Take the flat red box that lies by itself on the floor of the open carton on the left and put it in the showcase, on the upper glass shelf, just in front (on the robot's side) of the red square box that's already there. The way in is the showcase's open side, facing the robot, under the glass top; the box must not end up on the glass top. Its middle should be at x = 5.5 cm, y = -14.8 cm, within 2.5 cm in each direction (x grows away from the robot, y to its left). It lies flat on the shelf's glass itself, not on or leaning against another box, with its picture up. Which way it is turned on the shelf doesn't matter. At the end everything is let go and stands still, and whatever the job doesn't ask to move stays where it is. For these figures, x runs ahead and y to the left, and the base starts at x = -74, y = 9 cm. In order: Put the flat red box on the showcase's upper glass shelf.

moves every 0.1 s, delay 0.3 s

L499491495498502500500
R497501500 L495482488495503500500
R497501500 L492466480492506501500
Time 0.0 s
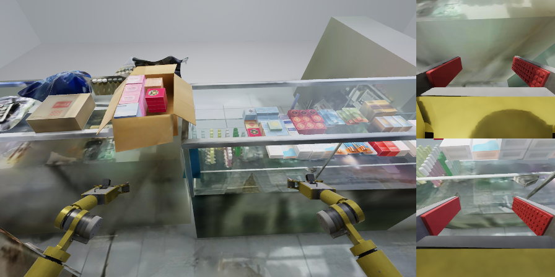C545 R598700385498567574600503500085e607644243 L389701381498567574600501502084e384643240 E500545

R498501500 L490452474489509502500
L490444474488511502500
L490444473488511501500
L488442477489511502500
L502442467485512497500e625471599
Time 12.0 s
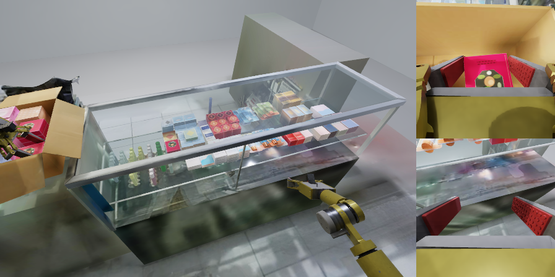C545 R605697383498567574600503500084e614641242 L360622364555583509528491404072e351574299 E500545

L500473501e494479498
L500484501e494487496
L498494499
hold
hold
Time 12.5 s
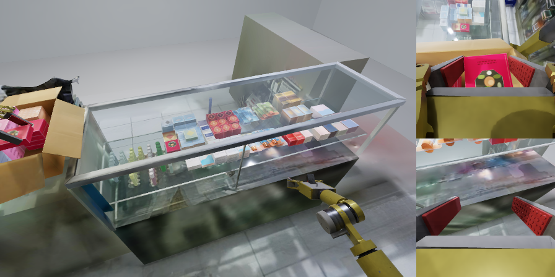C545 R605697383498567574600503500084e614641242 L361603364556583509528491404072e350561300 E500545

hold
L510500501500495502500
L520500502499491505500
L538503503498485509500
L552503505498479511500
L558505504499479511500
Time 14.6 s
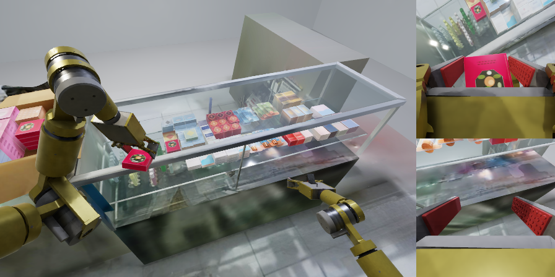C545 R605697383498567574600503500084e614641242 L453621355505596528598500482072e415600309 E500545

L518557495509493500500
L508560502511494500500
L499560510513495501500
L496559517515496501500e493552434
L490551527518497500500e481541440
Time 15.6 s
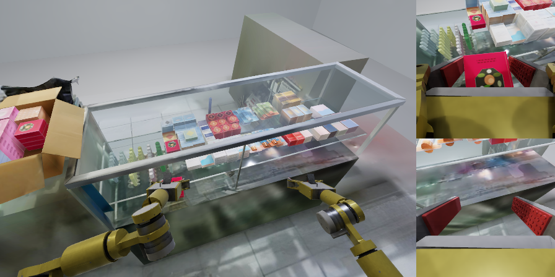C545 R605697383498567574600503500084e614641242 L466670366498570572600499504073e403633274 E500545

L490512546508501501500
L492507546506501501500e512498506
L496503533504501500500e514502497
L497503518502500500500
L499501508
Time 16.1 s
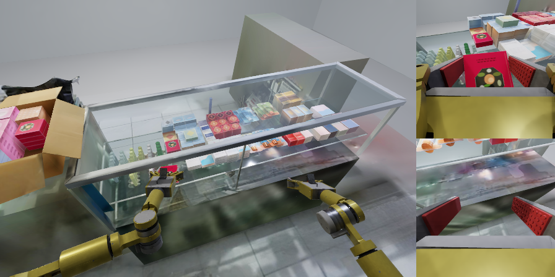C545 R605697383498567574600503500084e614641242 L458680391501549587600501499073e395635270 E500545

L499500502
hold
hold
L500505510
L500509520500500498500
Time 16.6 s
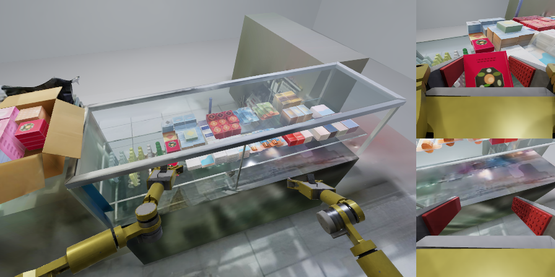C545 R605697383498567574600503500084e614641242 L457681398501547589600501498073e399634271 E500545

L500510526
L499512529500500499500e514493515
L500512526e514492515
L500513521499500499500
L500512517
L500512513
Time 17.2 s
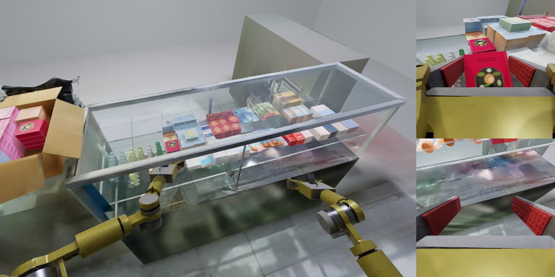C545 R605697383498567574600503500084e614641242 L457687410503546589600498498073e403632277 E500545

L501509509499500500507
L499507506
L500503503
hold
hold
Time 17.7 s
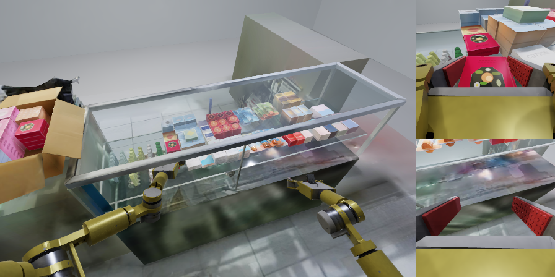C545 R605697383498567574600503500084e614641242 L457693418503547588600497498070e408627284 E500545

hold
L499501500499500500514
L500501500500500500513
L500500500500500500510
hold
hold
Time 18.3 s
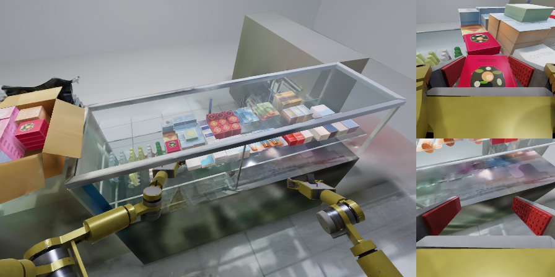C545 R605697383498567574600503500084e614641242 L457693418503548588600497498078e408627285 E500545

hold
hold
L500493495
L500488489
L500485481
L499484476
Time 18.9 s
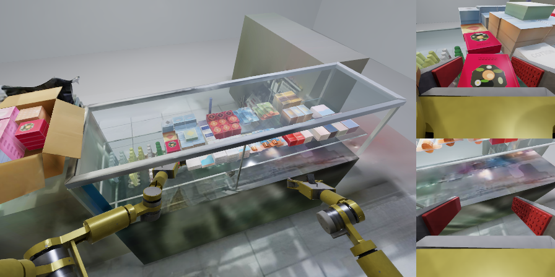C545 R605697383498567574600503500084e614641242 L457693418503549587600498498080e407627284 E500545

L499485465
L498485455
L499487454
L499489457
L500492469e499510470
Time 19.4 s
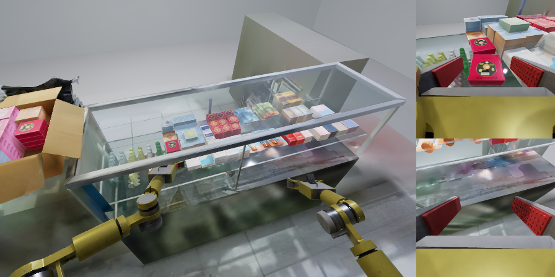C545 R605697383498567574600503500084e614641242 L457684404503548588600498498080e401633273 E500545

L500497482e505508476
L499499491
L499500498
hold
hold
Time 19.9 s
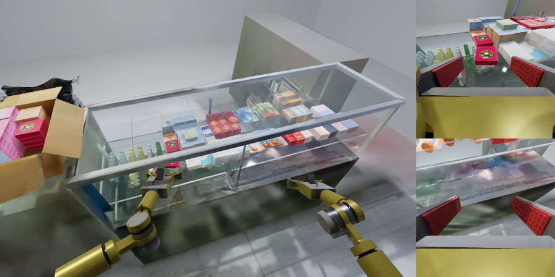C545 R605697383498567574600503500084e614641242 L456679387503549587600497498080e398639259 E500545

hold
hold
hold
hold
hold
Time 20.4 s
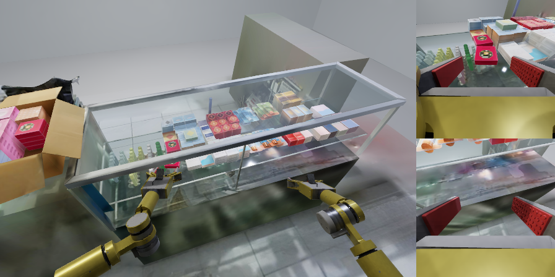C545 R605697383498567574600503500084e614641242 L456679387503549587600497498080e398639258 E500545

hold
hold
hold
hold
hold
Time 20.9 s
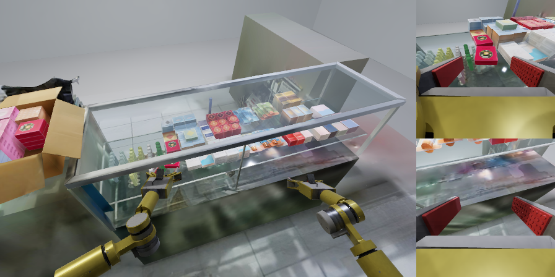C545 R605697383498567574600503500084e614641242 L456679387503549587600497498080e398639258 E500545

hold
hold
hold
hold
hold
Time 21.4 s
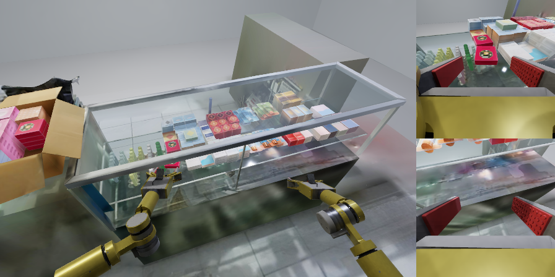C545 R605697383498567574600503500084e614641242 L456679387503549587600497498080e398639258 E500545

done
